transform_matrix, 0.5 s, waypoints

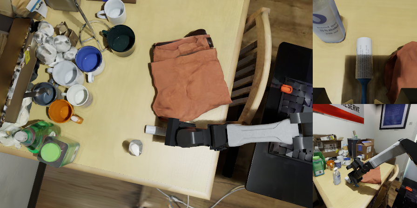R 501 151 20, 62 6 -78, 10 -99 0, 37. Camera 577 186 1150, 3 -11 -99, -97 -25 0
matrix: 0.775 0.102 0.624 0.501 0.081 -0.995 0.062 0.151 0.627 0.002 -0.779 0.020; gripper: 0.037

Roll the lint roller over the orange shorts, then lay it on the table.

matrix: 0.766 0.104 0.635 0.500 0.078 -0.995 0.068 0.151 0.638 -0.003 -0.770 0.020; gripper: 0.000
